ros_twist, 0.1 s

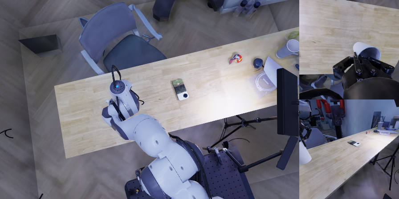R 631 187 151, -1 8 -100, 0 100 8, 8. Camera 380 95 1331, 18 -6 -98, -31 -95 0

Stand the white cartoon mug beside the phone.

twist: {linear: {x: -0.020, y: -0.138, z: -0.001}, angular: {x: 0.00, y: 0.00, z: 0.00}}
gripper: {position: 0.000}
